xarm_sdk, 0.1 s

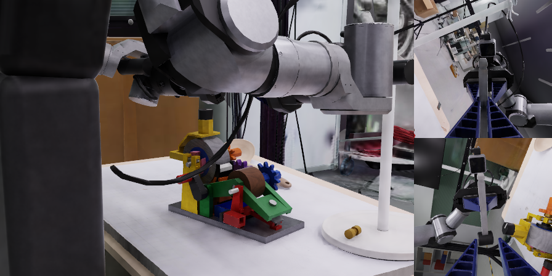R 301 -16 266, 0 99 -10, 33 -9 -94, 28. L 322 46 272, 26 -96 12, -36 2 93, 10. Camera -261 -909 385, 47 86 -21, 88 -48 0
right.set_servo_cartesian([300.6, -16.5, 265.9, -96.1, -19.1, 2.1])
right.set_gripper_position(234)
left.set_servo_cartesian([322.4, 46.0, 272.2, 82.9, -19.8, 17.7])
left.set_gripper_position(81)

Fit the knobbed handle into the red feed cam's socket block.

right.set_servo_cartesian([300.7, -16.8, 266.0, -96.1, -19.1, 2.1])
right.set_gripper_position(231)
left.set_servo_cartesian([327.8, 43.3, 273.5, 81.9, -19.5, 18.1])
left.set_gripper_position(0)
